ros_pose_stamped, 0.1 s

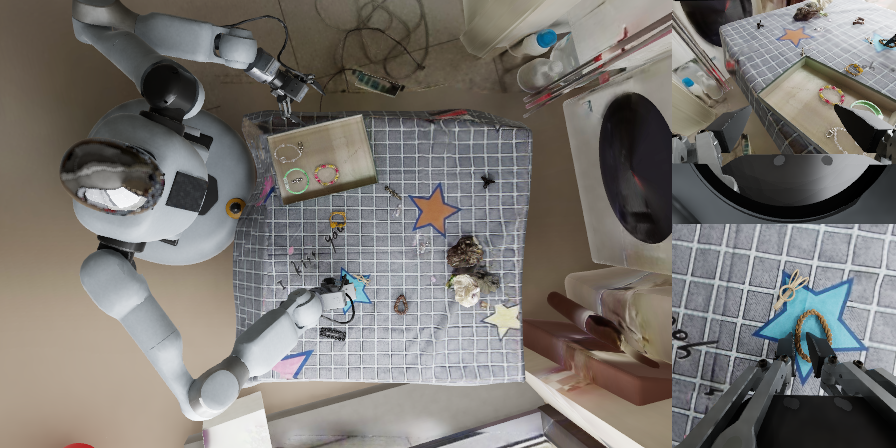R 548 -114 14, 36 22 -91, 51 -86 -1, 18. L 295 335 156, 79 -20 -59, -25 -97 -1, 98. Camera 365 46 1979, 5 1 -100, 94 33 5
right_pose: {position: {x: 0.5480, y: -0.1139, z: 0.0140}, orientation: {x: -0.942, y: -0.255, z: -0.208, w: 0.060}}
right_gripper: {position: 0.0177}
left_pose: {position: {x: 0.2954, y: 0.3353, z: 0.1555}, orientation: {x: 0.884, y: -0.113, z: 0.451, w: 0.054}}
left_gripper: {position: 0.0984}

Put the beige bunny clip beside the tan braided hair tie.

right_pose: {position: {x: 0.5483, y: -0.1123, z: 0.0246}, orientation: {x: -0.946, y: -0.243, z: -0.207, w: 0.057}}
right_gripper: {position: 0.0303}
